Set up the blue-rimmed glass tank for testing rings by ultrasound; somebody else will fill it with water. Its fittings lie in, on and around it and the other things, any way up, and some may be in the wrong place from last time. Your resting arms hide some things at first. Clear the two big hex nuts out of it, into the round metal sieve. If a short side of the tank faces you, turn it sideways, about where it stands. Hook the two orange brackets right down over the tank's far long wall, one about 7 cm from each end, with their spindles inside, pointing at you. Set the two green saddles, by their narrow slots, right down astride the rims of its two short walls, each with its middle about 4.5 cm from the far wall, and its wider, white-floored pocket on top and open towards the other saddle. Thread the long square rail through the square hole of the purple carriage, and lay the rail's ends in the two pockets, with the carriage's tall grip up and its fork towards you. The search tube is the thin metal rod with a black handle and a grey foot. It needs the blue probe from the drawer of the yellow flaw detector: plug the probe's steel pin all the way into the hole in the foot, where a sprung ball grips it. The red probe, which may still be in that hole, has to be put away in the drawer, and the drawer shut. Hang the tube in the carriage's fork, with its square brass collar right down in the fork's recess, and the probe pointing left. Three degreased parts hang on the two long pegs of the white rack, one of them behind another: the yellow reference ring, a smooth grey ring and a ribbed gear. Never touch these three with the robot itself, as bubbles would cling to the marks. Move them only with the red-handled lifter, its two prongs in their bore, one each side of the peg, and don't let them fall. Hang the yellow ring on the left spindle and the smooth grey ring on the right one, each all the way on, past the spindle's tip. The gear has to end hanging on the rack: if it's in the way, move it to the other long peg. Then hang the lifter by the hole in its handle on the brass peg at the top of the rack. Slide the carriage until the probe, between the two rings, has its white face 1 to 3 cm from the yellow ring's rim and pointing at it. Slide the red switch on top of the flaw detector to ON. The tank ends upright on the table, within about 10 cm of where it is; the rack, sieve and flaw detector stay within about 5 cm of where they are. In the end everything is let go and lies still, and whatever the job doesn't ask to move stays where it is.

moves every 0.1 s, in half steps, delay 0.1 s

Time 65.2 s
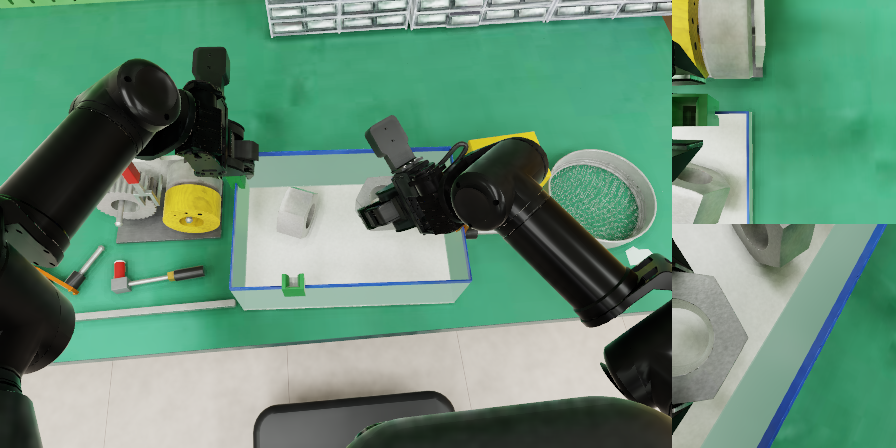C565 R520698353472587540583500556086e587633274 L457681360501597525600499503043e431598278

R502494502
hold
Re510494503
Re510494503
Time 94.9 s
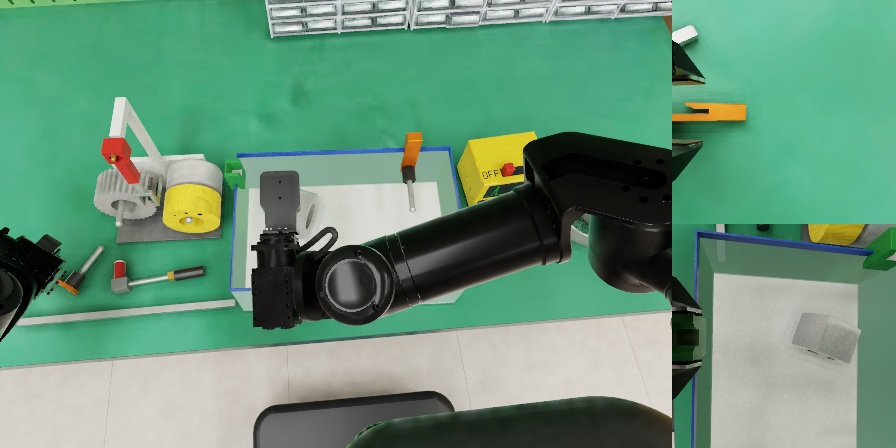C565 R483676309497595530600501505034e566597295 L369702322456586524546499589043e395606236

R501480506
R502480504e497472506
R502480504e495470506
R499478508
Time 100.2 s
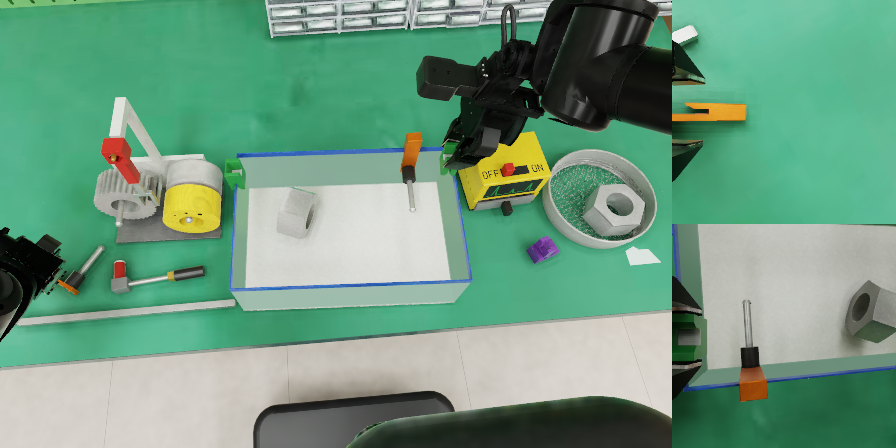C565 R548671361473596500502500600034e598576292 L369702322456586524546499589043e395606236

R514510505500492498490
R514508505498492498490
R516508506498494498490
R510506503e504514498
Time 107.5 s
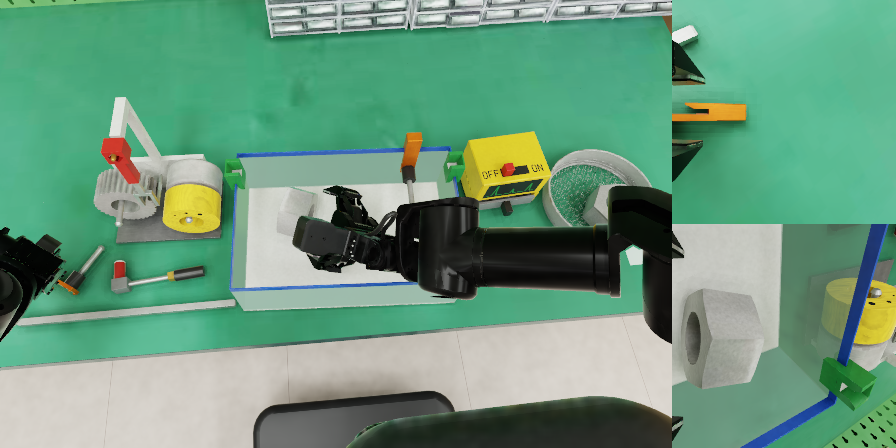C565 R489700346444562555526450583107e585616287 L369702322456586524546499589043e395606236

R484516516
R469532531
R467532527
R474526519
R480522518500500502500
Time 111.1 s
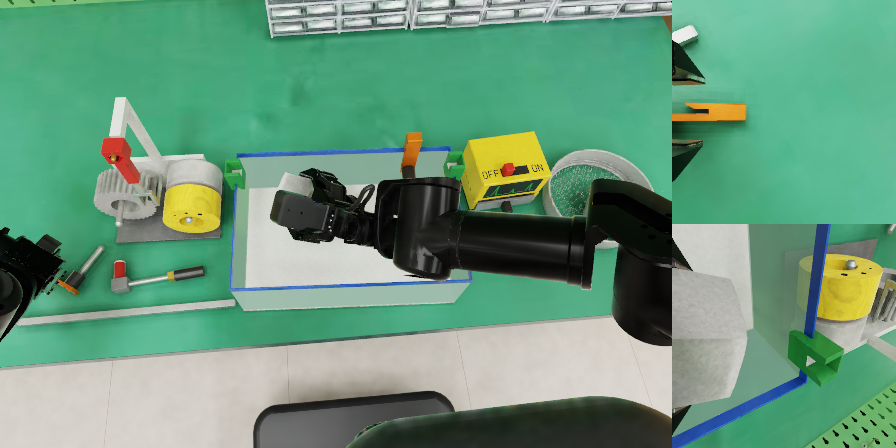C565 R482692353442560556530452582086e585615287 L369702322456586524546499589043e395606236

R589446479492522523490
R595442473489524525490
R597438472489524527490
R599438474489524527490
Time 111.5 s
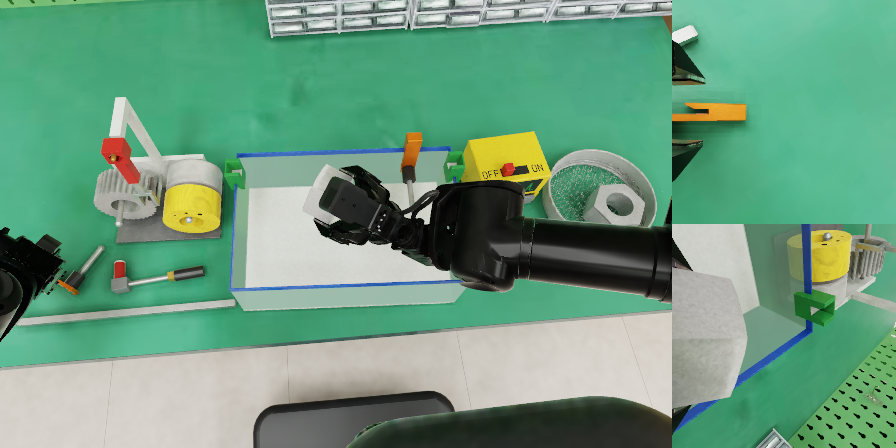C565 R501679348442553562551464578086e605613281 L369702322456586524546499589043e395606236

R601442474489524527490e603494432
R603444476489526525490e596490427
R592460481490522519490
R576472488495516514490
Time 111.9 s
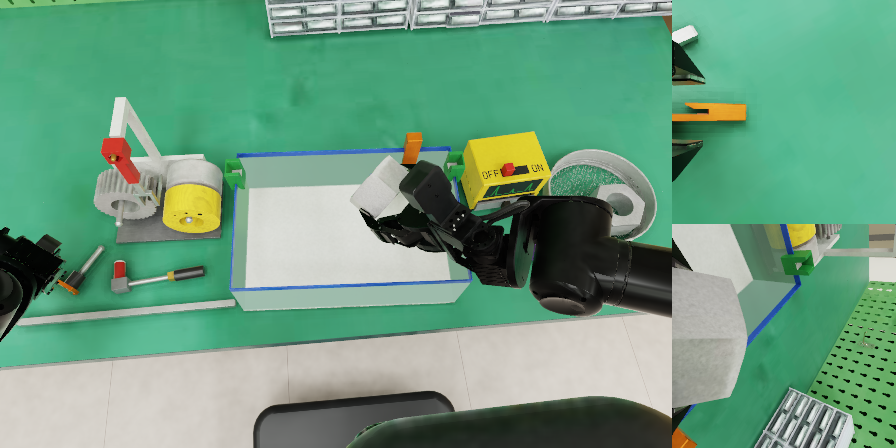C565 R522666344445547569570482569086e624609268 L369702322456586524546499589043e395606236

R567474489495514512490
R547486491495508508490
R551486497495508506490
R561484494493510507490
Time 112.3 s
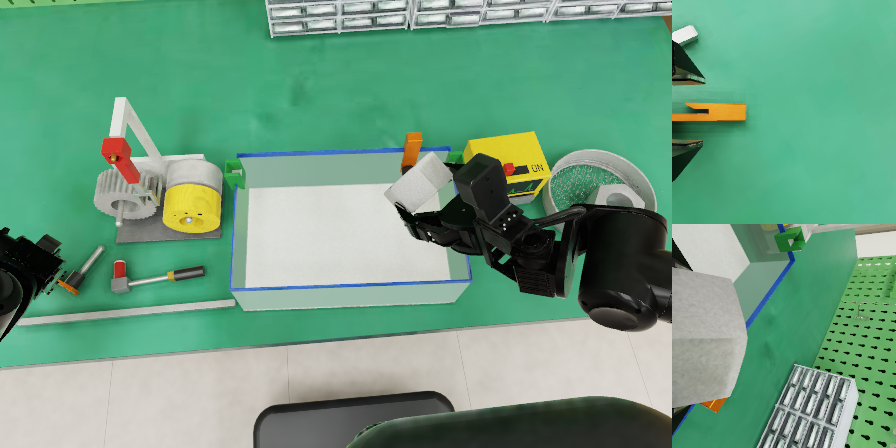C565 R531663343447546571575488565086e632605262 L369702322456586524546499589043e395606236

R573482497495514508490
R551490497496510504490
R551494497496508502490
R560492500496508504490
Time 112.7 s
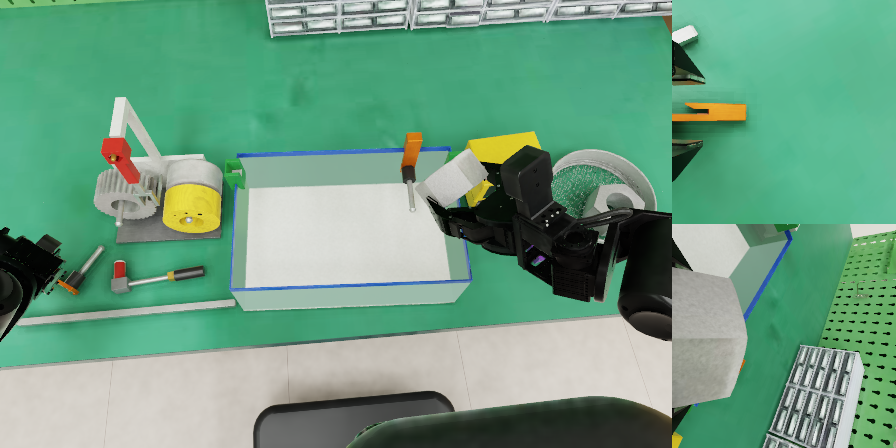C565 R543659343451546574580492559086e638600255 L369702322456586524546499589043e395606236

R576492504494510503490
R552496501496508502490
R552498505496506500490
R560500506494506499490
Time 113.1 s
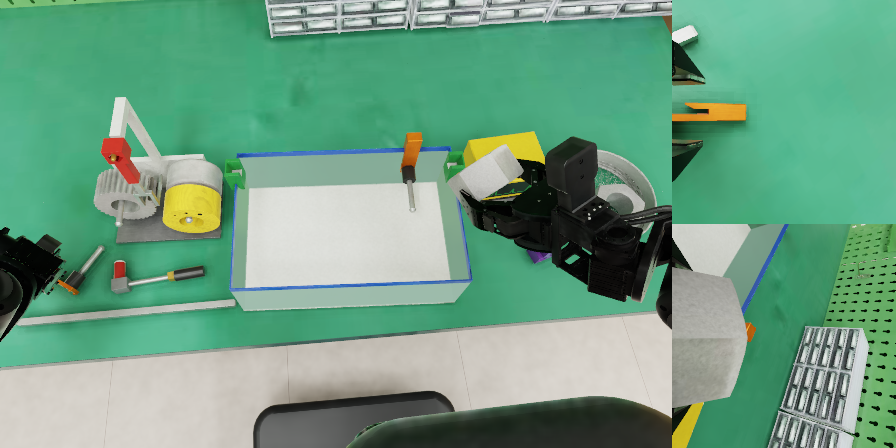C565 R555658343454548574584496555086e642595249 L369702322456586524546499589043e395606236

R577500512496510498490
R553500509498506500490
R553504509498506498490
R563508512496506496490
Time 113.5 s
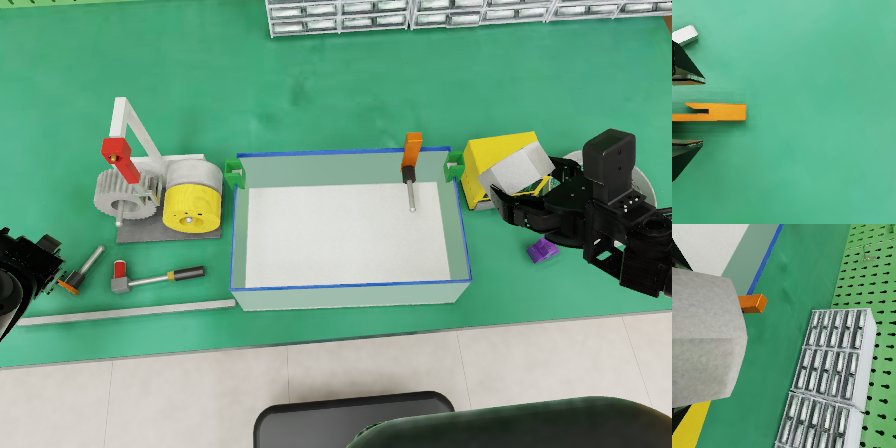C565 R567658345458550575586496551086e644592245 L369702322456586524546499589043e395606236

R575510518497508494490
R553506513498506496490
R549512515499504494490
R558518520497504492490
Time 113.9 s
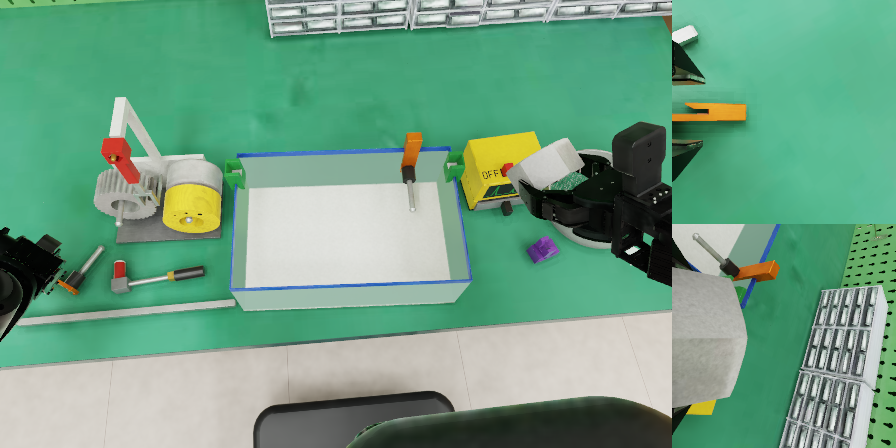C565 R579661348463553576588494547086e645590243 L369702322456586524546499589043e395606236

R570522523497504488490
R549514517501502492490
R544518521501502490490
R552530523499502486490
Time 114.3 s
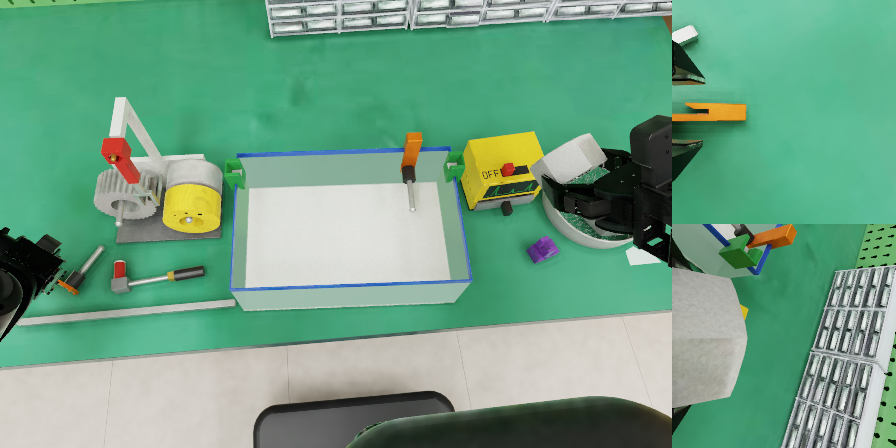C565 R591664353469556577588487545086e645590243 L369702322456586524546499589043e395606236

R557536528499502486490
R536526520499500490490
R534530520499498488490
R539538528502496484490
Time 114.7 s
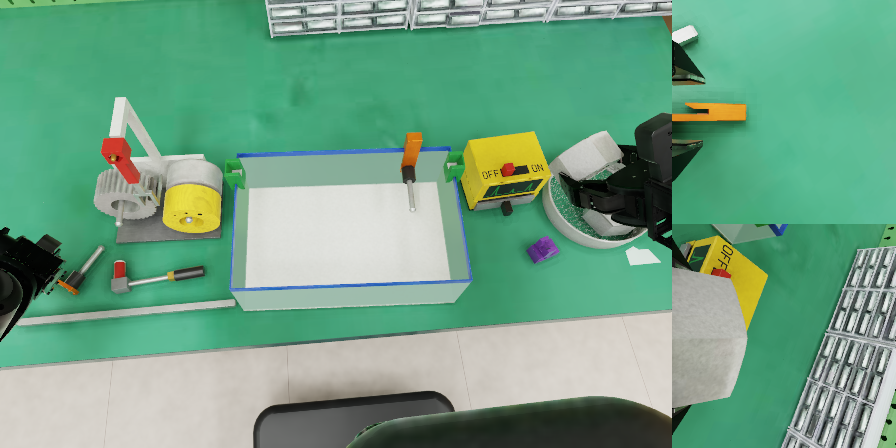C565 R600670358475559577587479545086e644592245 L369702322456586524546499589043e395606236

R549546533502498480490e486534519
R530534521501500486490e489530511
R528540517499500488490
R538548524500498482490
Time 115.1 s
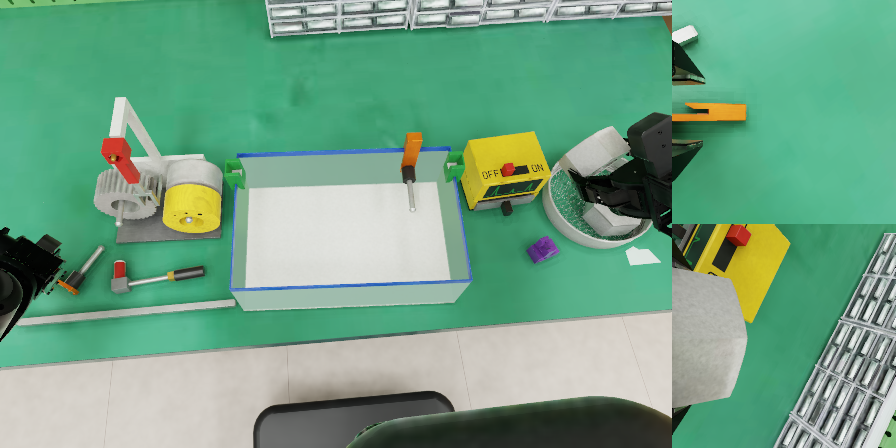C565 R609677364481560578583468545086e641597249 L369702322456586524546499589043e395606236

R545550531500498480490
R528538521499498488490
R526536523501498488490
R531544527502496484490
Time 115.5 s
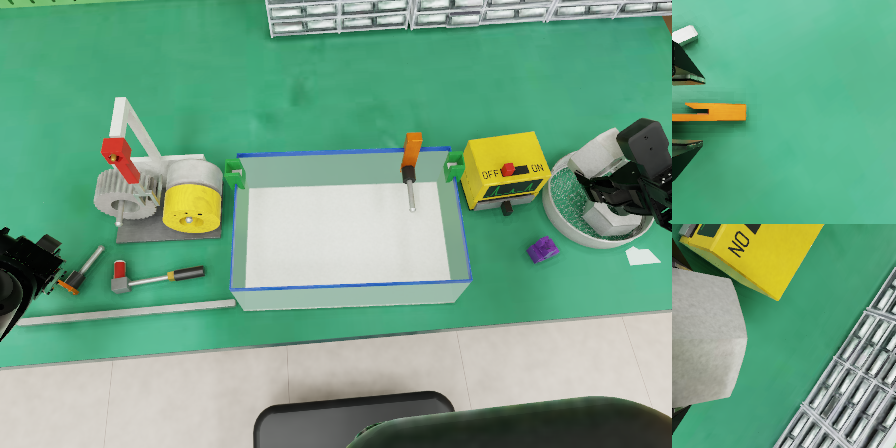C565 R617684369488561578578457545086e638602254 L369702322456586524546499589043e395606236

R537556528500498482490
R522536518501498488490
R505538509
R504550502
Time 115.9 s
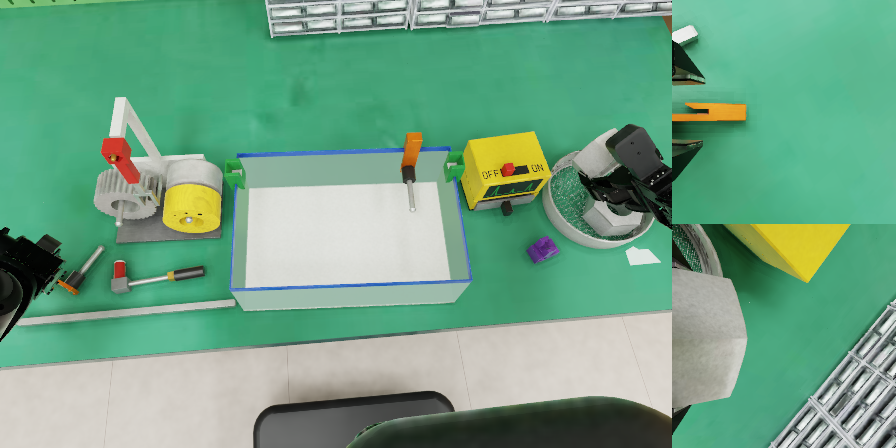C565 R623692374492560579574450545086e633608258 L369702322456586524546499589043e395606236

R502558496496500498490
R498544496
R496532498
R496532496
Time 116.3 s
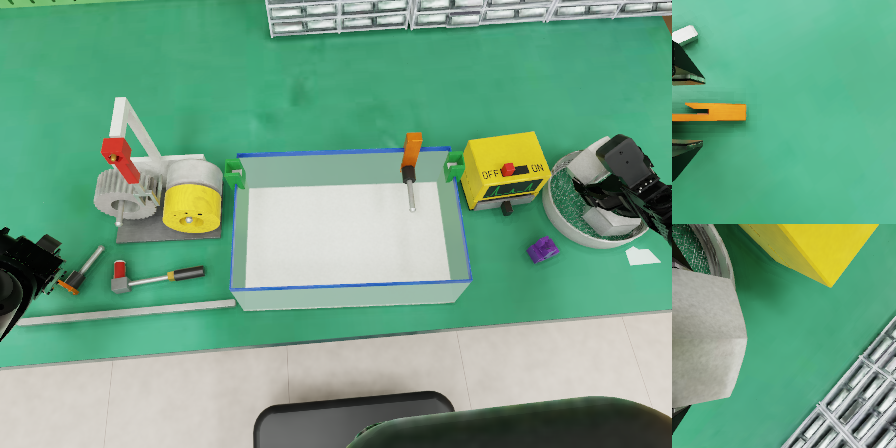C565 R623700375493561579574450545086e629613260 L369702322456586524546499589043e395606236

R498530496
R496526496
R496518496
R496518496
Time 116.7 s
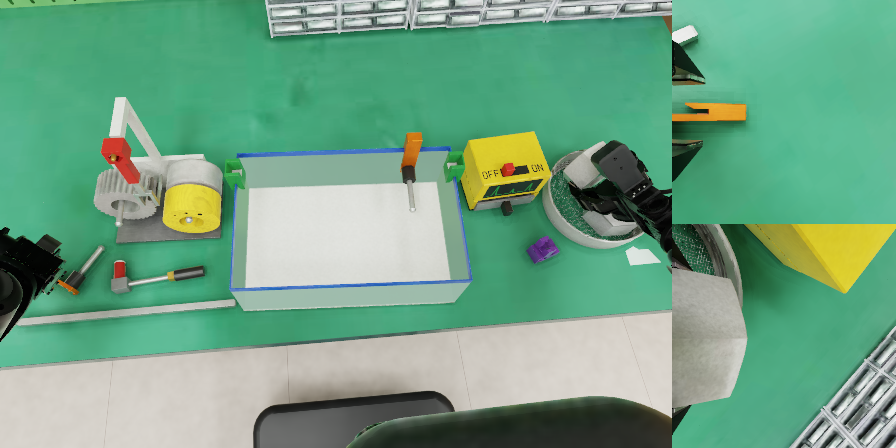C565 R624704374493561579574450545086e627616261 L369702322456586524546499589043e395606236

R496520496
R496522496
R496518496
R496512496
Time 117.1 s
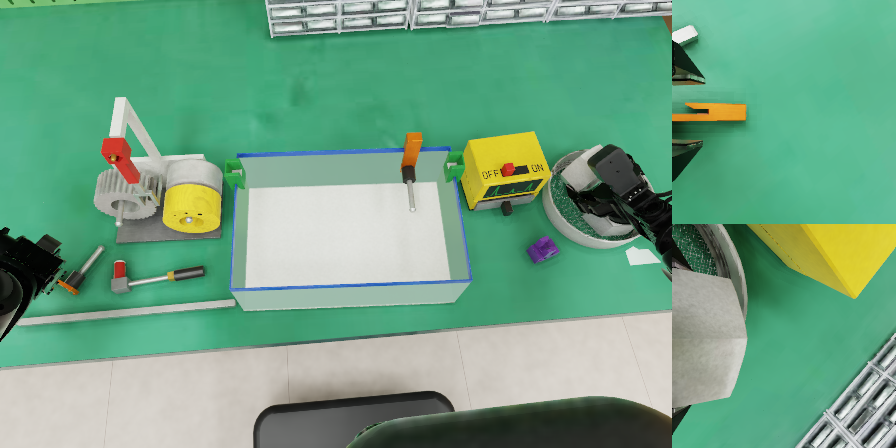C565 R623706375493561579574450545086e625617262 L369702322456586524546499589043e395606236

R496508496
R496506496
R498506496
R498504496
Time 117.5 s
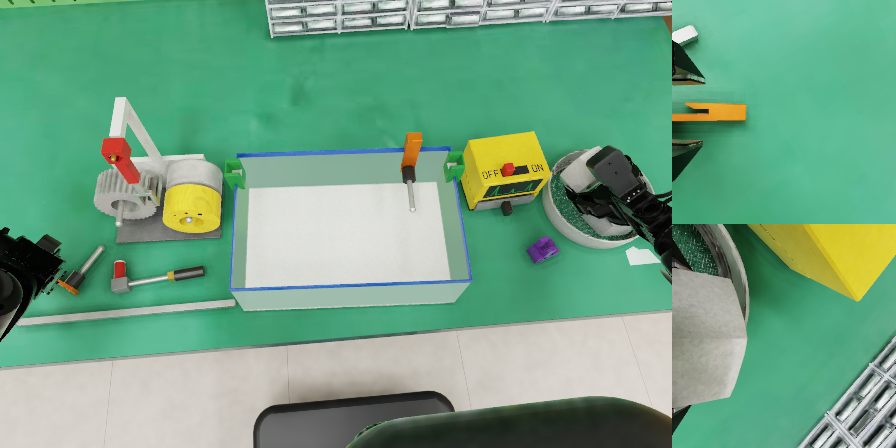C565 R623707374493562579574450546086e625618262 L369702322456586524546499589043e395606236

hold
hold
hold
hold
R500500500500500500514 L487524507
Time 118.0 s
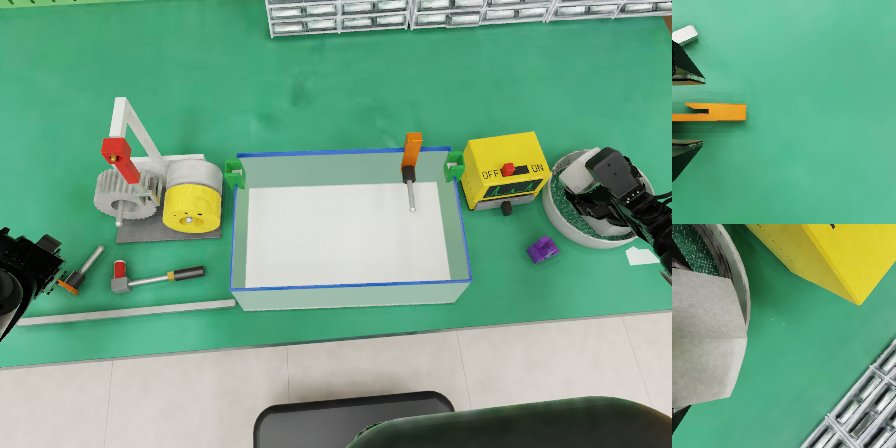C565 R623707374493562578573450546086e625618262 L369702322456586524546499589043e396607237

R500500500500500498513 L475548512
R500500500500500498511 L475548506
L478536502498500504500
L481530504
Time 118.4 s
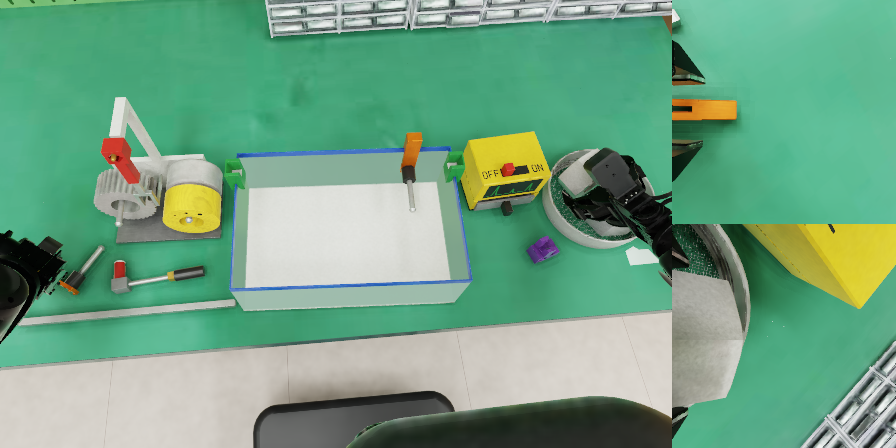C565 R623708374493562578573450546098e625618262 L365710324455586524546499589043e399611241

L485530505
L490518501
L494506497
L498502498498500500460
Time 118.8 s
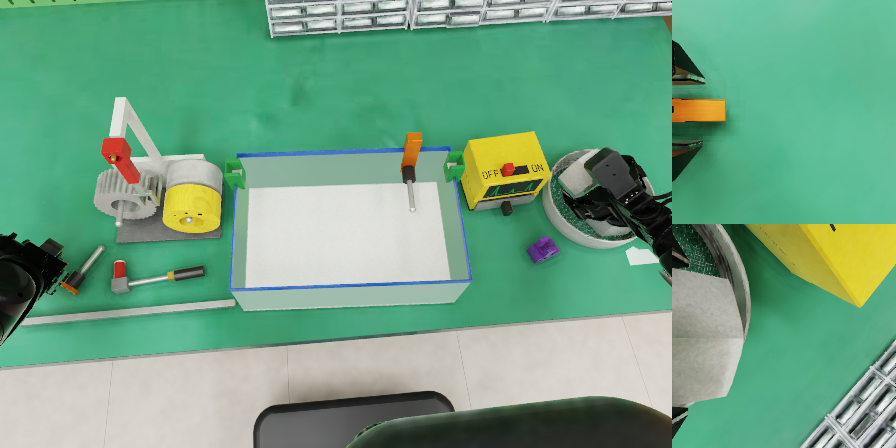C565 R623707374493562578573450546098e625618262 L363713325455586524546500589043e402613244

L498502498498500500460
L500500500500500500469
L500500500500500500482
L500500500500500500482
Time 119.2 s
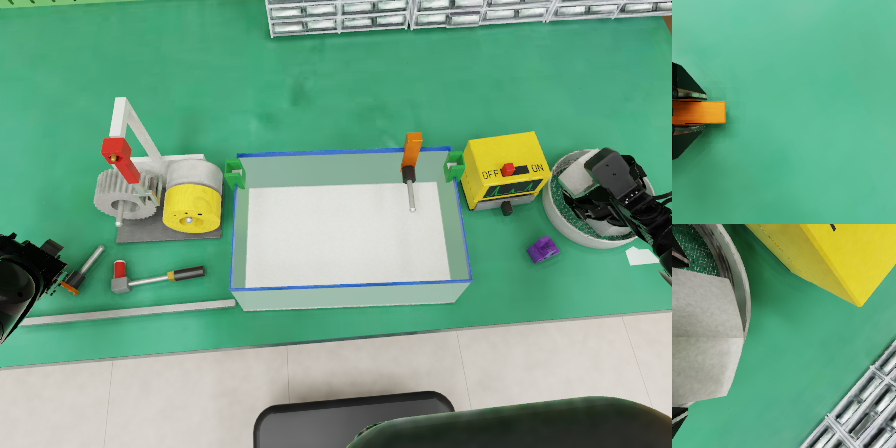C565 R623707374493562578573450546098e625618262 L363714325455586523546500589018e401613243

L498500500500500500482
L498478500
L498460500
L498454504
L501464506
L502472504
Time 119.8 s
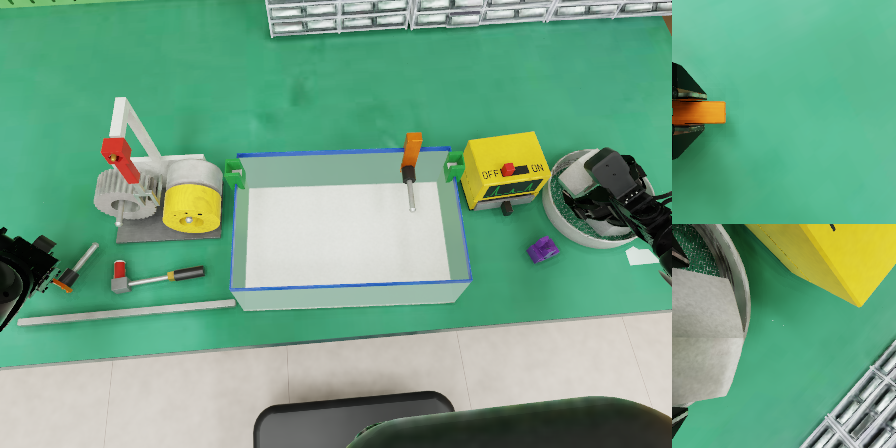C565 R623707374493562578573450546098e625618262 L363707324455586523547501589018e399610241

L500474504
L498476504
L500480504
L500482504
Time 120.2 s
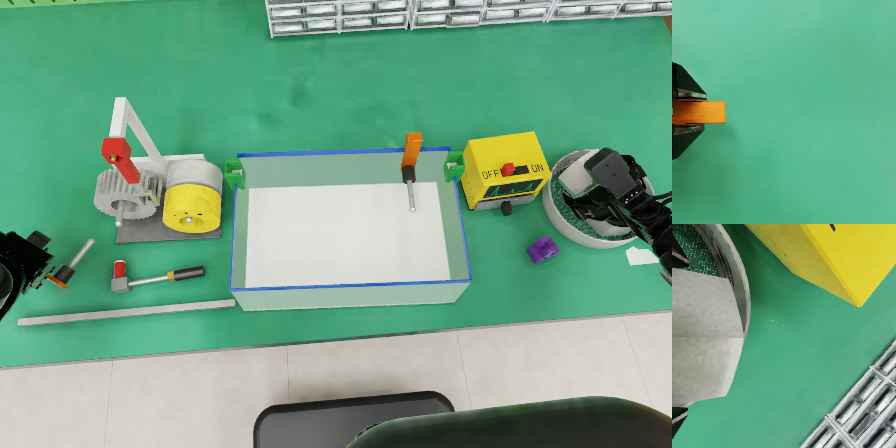C565 R623707374493562578573450546098e625618262 L363703324455586523547501588018e397607240

L500480504
L500480504
L500486504
L500492502
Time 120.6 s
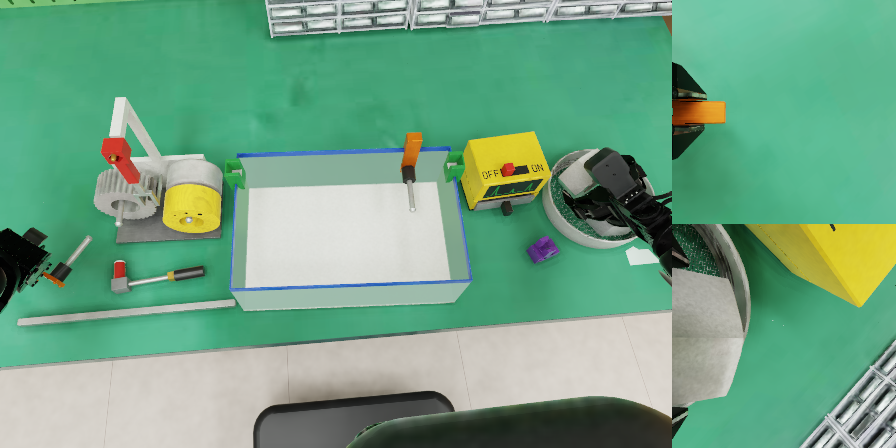C565 R623707374493562578573450546098e625618262 L363700325455586523547501588018e396606239

L498494502
L498496502
L498496502
L498496502
L498496502
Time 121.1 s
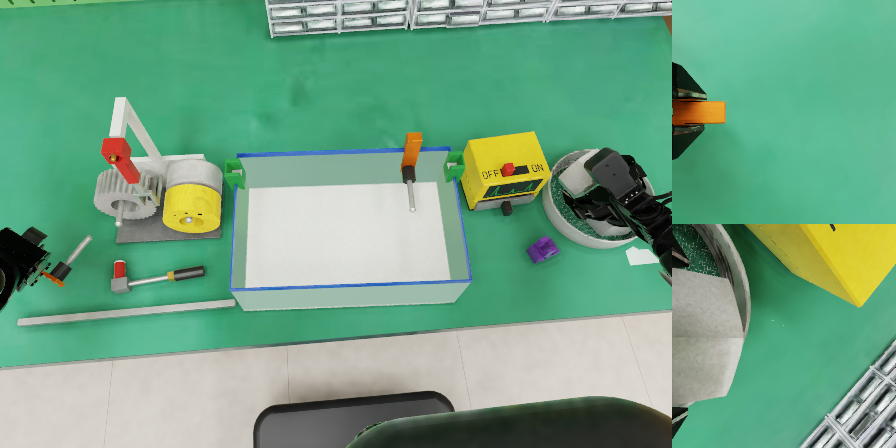C565 R623707374493562578573450546098e625618262 L363700325455586523547500588018e396606239

hold
hold
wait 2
R502482478 L527486495498508496490
R505464454 L553472489495514491490
